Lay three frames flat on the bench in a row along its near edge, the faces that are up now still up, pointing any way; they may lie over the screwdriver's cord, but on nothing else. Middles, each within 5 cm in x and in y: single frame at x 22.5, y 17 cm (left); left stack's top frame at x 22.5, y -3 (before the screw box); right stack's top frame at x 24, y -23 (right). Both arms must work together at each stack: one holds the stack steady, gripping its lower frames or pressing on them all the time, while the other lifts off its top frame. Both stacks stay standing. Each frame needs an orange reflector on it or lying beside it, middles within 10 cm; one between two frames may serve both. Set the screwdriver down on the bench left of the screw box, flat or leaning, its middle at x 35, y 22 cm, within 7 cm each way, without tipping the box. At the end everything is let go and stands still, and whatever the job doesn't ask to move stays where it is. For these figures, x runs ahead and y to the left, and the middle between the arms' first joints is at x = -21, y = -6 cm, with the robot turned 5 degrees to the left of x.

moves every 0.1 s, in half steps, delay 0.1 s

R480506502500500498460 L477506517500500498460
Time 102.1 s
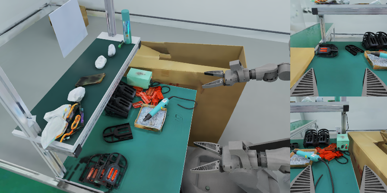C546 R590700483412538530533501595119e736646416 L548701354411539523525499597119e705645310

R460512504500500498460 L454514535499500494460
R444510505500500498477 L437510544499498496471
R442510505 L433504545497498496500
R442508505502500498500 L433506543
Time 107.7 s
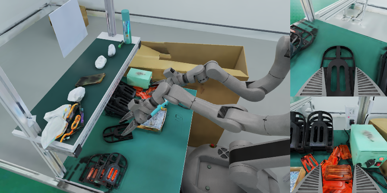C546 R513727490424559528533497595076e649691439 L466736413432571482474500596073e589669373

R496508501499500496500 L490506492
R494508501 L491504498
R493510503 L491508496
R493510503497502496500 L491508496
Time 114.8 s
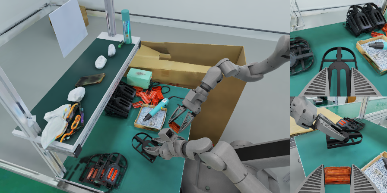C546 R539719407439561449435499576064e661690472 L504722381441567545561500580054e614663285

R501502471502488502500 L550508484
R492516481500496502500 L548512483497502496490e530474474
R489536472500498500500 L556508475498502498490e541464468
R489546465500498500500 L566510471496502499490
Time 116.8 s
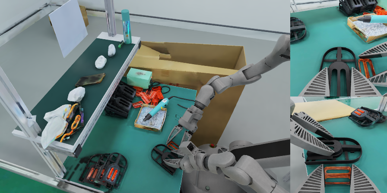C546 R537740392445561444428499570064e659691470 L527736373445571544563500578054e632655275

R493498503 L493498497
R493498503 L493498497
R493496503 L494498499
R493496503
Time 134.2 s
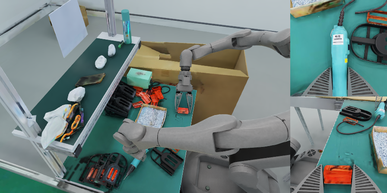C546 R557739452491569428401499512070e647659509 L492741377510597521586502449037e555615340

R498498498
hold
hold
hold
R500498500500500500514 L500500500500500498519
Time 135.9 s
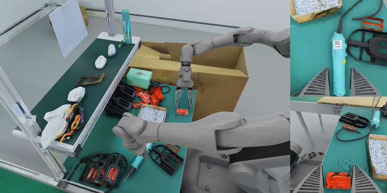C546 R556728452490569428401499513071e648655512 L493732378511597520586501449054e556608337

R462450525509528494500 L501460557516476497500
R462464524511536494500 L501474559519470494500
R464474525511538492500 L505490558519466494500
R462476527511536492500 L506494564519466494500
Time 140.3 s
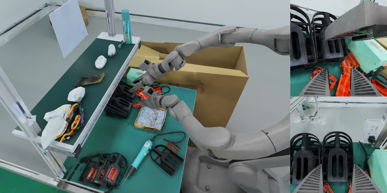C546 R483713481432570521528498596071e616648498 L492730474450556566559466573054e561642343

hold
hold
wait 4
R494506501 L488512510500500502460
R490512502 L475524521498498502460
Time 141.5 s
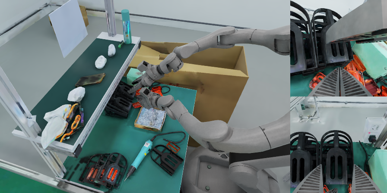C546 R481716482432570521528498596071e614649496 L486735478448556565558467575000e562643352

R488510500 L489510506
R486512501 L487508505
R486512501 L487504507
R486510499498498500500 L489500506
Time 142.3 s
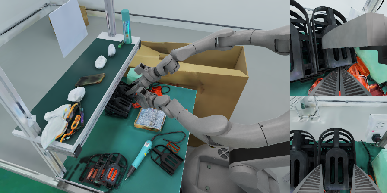C546 R477721483432571521528499596071e612650493 L482737480448556565558466575000e563643358

R492500500 L496504501
R491498498 L496506499
R490498500 L496510499
R492496500 L496510499
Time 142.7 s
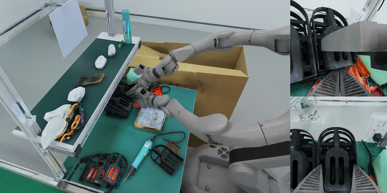C546 R476722484432571521528499596071e611650491 L481737480448555565558466574000e564643360

R494496499 L499508496
R495496497 L501508496
R495494497 L501508496
R497494496 L501508496
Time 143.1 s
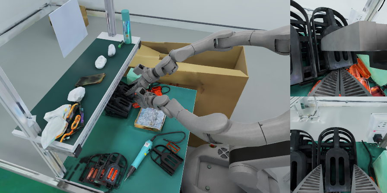C546 R475722484432571521528499596071e611650491 L481738480448555565558466574000e564643360

R497494496 L501508496
R498496498 L501506496
L500506498
L500506498
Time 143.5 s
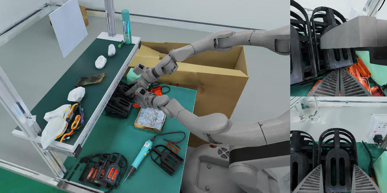C546 R475722484432570520527499596071e611650491 L481738480448555565558466574000e564643360

L501506496
L501506496
L501506496
L500506498
L500504498
L501504496
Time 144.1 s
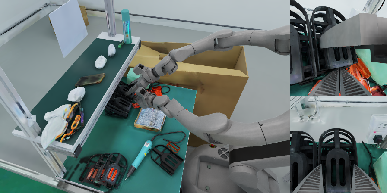C546 R475722484432570520527499596071e611650491 L481738480448555565558466574000e564643360

L501504496
L499504496
hold
hold
R500500500500500500460
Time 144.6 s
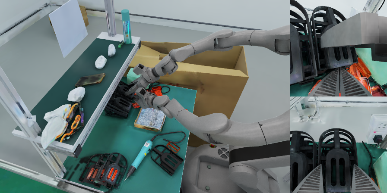C546 R475722484432570520527499596071e611650491 L481738480448556565558466574000e564643360

R500500500500500500460
R500500500500500500460
R500500500500500500460
R500500500500500500460
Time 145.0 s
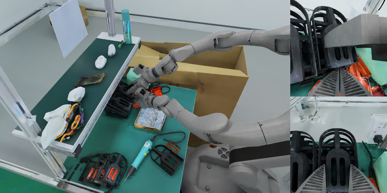C546 R475722484432570520527499596055e611650491 L481738480448556565558466574000e564643360

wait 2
R514476497
R529452492
R539434521
R548434550
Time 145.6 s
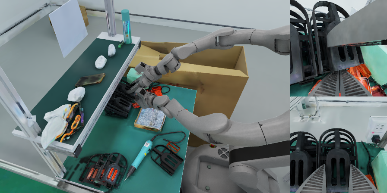C546 R479717482432571520527499596055e614648495 L481738480448556565558466574000e564643360

R554434569
R554436571
R531460547
R508482523
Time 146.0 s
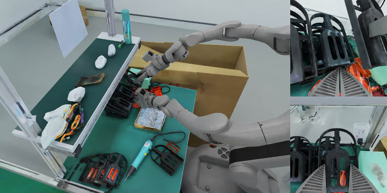C546 R489705493432571520527499596055e622644506 L481738480448556565558466574000e564643360

R499494504
R498494502
R498494502
R498494500
R498496500
hold
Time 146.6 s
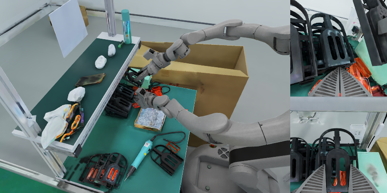C546 R490704494432570520527499596055e624643507 L481738480448556565558466574000e564643360

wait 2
R530500498499496496490 L506498491
R559500499500492490490 L511494484
R576502506500492488490 L515488483
R549498509500496492490 L508490490
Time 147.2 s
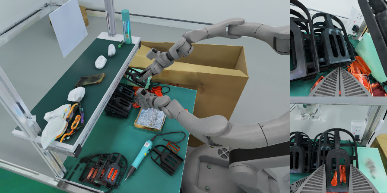C546 R499704493435574517523498597055e628641510 L483738477449556565558467575000e563643356

R548504505500496492490 L506488489
R562508496500494490490 L510484486
R575510496500492488490 L511482482
R549506501500496492490 L506486489
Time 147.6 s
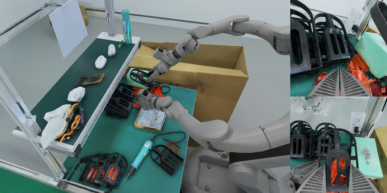C546 R509705493439578514519497598055e633639514 L485737475449557565558467575000e562643352

R547510499500498492490 L502488487
R559514489500496490490 L503486483
R571520487500494488490 L504486479
R550516493500496490490 L501488486
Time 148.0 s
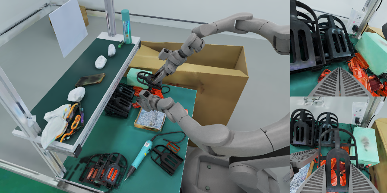C546 R519706491443582512516496599055e638638516 L486735472449557565558467575000e561643347

R551520492500498490490 L499490486
R563524486500496488490 L501488482502498502500
R574530482501496486490e527484511 L500488478
R551526490500498490490e518484509 L499490486
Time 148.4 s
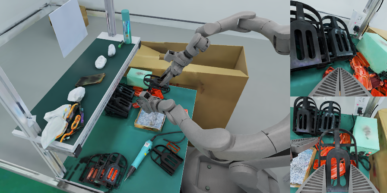C546 R533712488451587511513495599055e642636518 L487734467448556564557467575000e561642342

R539508493501498494490 L497490484502498500500
R555514488500496492490 L499490482
R572526480500496488490 L498488478e504508469
R549520491500498490490 L497488486e506508478
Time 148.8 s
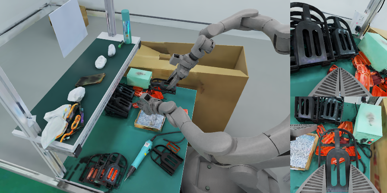C546 R541713485454588510511494599055e646634520 L486733464448556564557467575000e561642338

R551522488500498490490 L505498483500498500500
R564526484500496488490 L504494479
R577530479499496486490 L500490478
R553524490500498490490e515486505 L495490485
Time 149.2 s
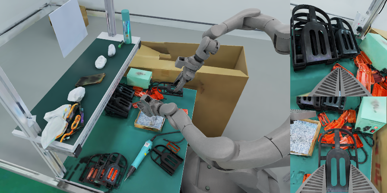C546 R553716482461592509508494600055e649634520 L487733459447557563556467576000e562643333

R551526488500496490490e511486504 L497490486502498502500
R544516488500496490490 L499488482
R560526485499496486490 L498486478
R541520490500496490490 L497488484502498502500
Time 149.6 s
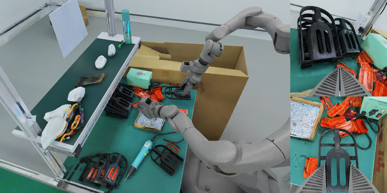C546 R565722479470595507504494600055e651632521 L487733455447556563555467576000e562642330

R520524496 L498488488
R514538497 L498488488
R519546494 L496486489
R517542495 L496486491502498502500
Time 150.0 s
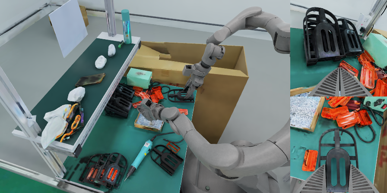C546 R566726478470595508503493600055e652633521 L488733453447556563555467577000e562642327

R515534495e506496501 L497486494
R514528497e502492502 L495488497
R494510499 L495488497
R496508499 L496488499
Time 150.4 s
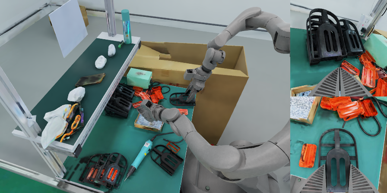C546 R569732478472596507503493600055e653633521 L487732451446556563554467577000e563642325

R504512497 L498488498
R506516499 L497486496
R506518499 L499486494
R504520499 L497486494502498502500
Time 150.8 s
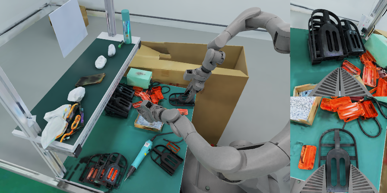C546 R569733478471595508503493600055e653633521 L487732449446556562554467577000e563642324

R504518499e496490501 L497488494
R506512499e496488503 L498488498
R489494504 L496490501
R494498503 L497488505
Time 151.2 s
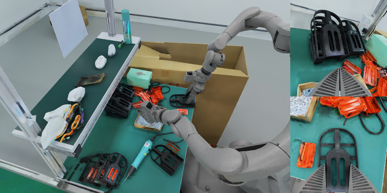C546 R569735478471595507503493600055e653632521 L488732448445556562554467577000e563641323

L497488505
R500504502 L497488505
L497488505
L496494503
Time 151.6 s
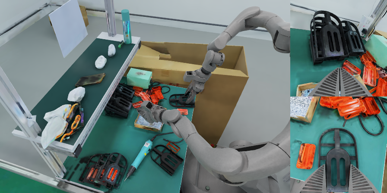C546 R569736478471595507503493600055e653632521 L488731448445556562554467577000e563641323

L498496500
hold
hold
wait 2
R500500500500500500517
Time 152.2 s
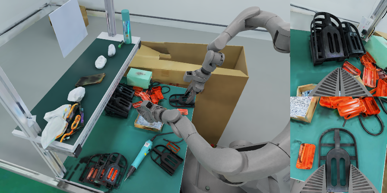C546 R569736478471595507503493600055e653632521 L487731448445555562554467577000e563641323

R500500500500500500517
R500500500500500500516
hold
hold
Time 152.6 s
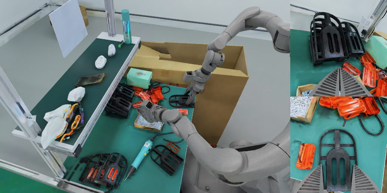C546 R569736478471595507503493600070e653631521 L487731448445555562554466577000e563641323

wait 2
R494456499
R487412496
R457414496501500508500
R434444494500500512500
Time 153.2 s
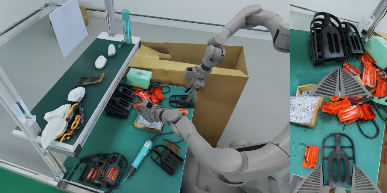C546 R566725477470595508504493600070e651629521 L487731448445555562554466577000e563641323

R431464491498500513500
R456476492500500508500
R452484493500500508500e475482497
R435484492500500510500e464480495
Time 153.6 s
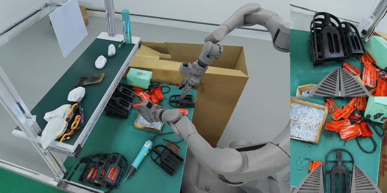C546 R557721476465593507504494600070e647627521 L487731448445555562554466577000e563641323

R417474491501498514500
R448484492500498508500
R451488491500500508500
R435484490500500510500
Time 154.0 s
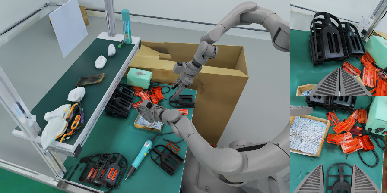C546 R545718475459591507504495600070e640625520 L487731448445555563554466577000e563641323

R424484488498500513500
R453492490499500506500
R455492490499500506500e474488491
R441488487500500510500e467488488
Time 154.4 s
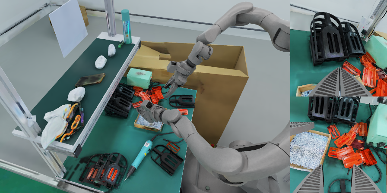C546 R533716473453588506505495600070e634625518 L487731448445555563554466577000e563641323

R422480488501500514500
R451488491500500508500
R453490490499500506500
R439488487498500509500
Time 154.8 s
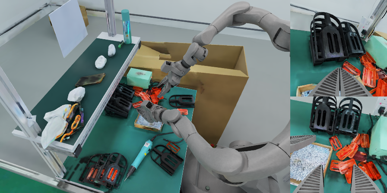C546 R522714472448585507505495600070e629624516 L487731448445555563554466577000e563641323

R426486485498500513500
R455494488499498506500
R455494486499498506500
R440492485500500510500
